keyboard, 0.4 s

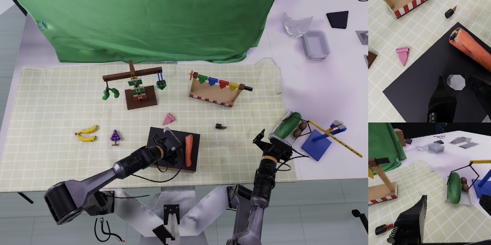R 425 862 214, 46 46 76, 86 0 -52, 99. L 2 920 180, 42 85 31, 60 0 -80, 46. Camera 1045, 5 95 30, 100 -6 0

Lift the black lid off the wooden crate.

-
